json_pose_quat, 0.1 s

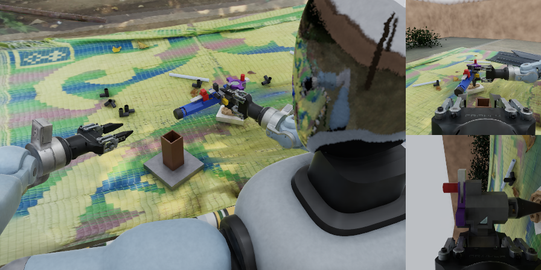R 763 -142 112, 87 49 0, -1 1 -100, 43. L 532 221 245, 47 -84 -25, -87 -49 -2, 39. Camera -243 272 883, 71 -24 -66, -32 -95 0
{"right": {"position": [0.763, -0.142, 0.112], "rotation": [0.610, -0.609, 0.361, -0.355], "gripper": 0.043}, "left": {"position": [0.532, 0.221, 0.245], "rotation": [0.302, 0.679, -0.408, 0.531], "gripper": 0.039}}

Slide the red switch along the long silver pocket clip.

{"right": {"position": [0.762, -0.142, 0.107], "rotation": [0.611, -0.610, 0.361, -0.354], "gripper": 0.000}, "left": {"rotation": [0.301, 0.678, -0.408, 0.532]}}
